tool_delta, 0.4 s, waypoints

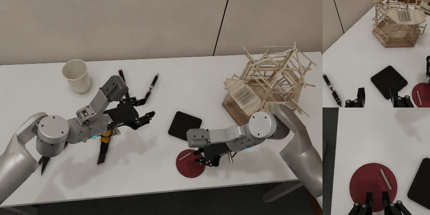R 114 807 272, -55 84 0, -15 -9 98, 14. L -38 675 364, 74 44 51, 56 0 -83, 39. Camera 870, 1 88 48, 100 -1 0

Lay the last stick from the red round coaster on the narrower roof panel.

R506527523531491467501 L500500500500500500501
